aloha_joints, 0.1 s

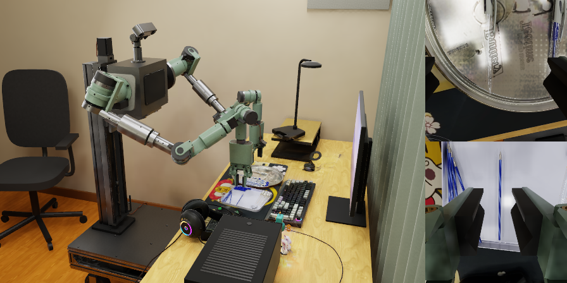R joints 157 -86 -112 -63 40 116 -48, 503 -126 80, 0 5 -100, 100 1 0, 22. L joints 32 99 -61 -74 -33 118 -43, 496 165 73, 1 0 -100, -25 -97 0, 75. Camera 943 -1674 859, -32 88 -34, 94 35 0
[0.555, 1.722, -1.060, -1.286, -0.568, 2.056, -0.744, 1.00, 2.743, -1.507, -1.960, -1.103, 0.692, 2.027, -0.830, 0.29]

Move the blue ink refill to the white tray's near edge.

[0.555, 1.722, -1.059, -1.286, -0.569, 2.056, -0.744, 0.98, 2.743, -1.507, -1.960, -1.103, 0.691, 2.028, -0.830, 0.32]
